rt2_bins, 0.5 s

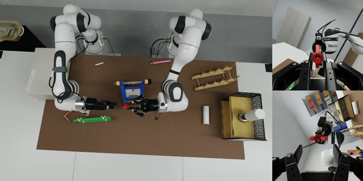R 679 -90 415, 4 100 8, -43 9 -90, 71. L 681 -8 418, 10 -98 14, -91 -3 42, 24. Camera 875 42 1449, -27 -1 -96, -4 100 0

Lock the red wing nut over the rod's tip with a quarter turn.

0 129 128 128 128 128 127 46 128 128 128 127 128 128 255
